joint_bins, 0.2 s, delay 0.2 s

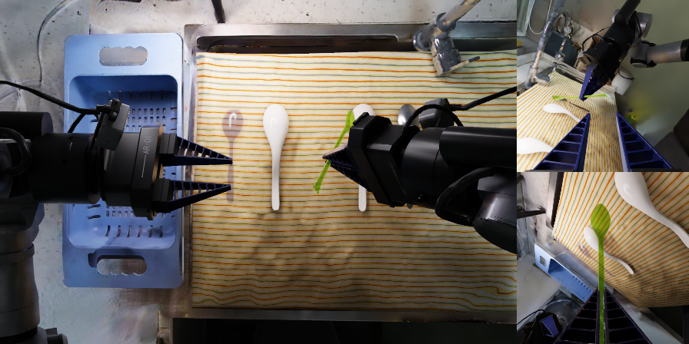R joints -38 -54 29 -121 -77 71 17, 341 -58 144, 18 54 -82, -75 -47 -48, 7. L joints -17 27 8 -90 114 92 141, 319 79 213, -1 -100 0, -86 0 51, 36. Camera 296 2 870, 4 5 -100, 0 -100 -5

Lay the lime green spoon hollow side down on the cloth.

121 132 143 122 152 135 123 0 128 128 128 128 128 128 128 92
